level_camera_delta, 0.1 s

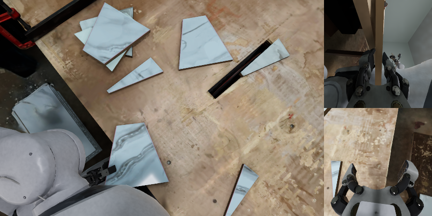R 493 589 -235, 52 59 62, 77 -2 -63, 121. L -153 733 -37, 90 13 43, 12 -99 5, 18. Camera 753, 2 97 23, 100 -2 0

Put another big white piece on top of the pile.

L503472513505500491482
